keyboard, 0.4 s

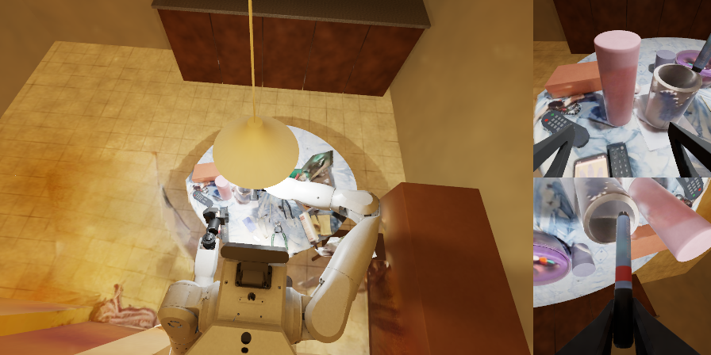R -70 1180 549, -36 81 46, -93 -34 -12, 17. L -240 1269 416, 9 34 93, 100 0 -9, 89. Camera 1480, 2 90 43, 100 -2 0

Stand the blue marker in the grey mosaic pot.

R> a22 r2 w10 i3 q12 l9 x15
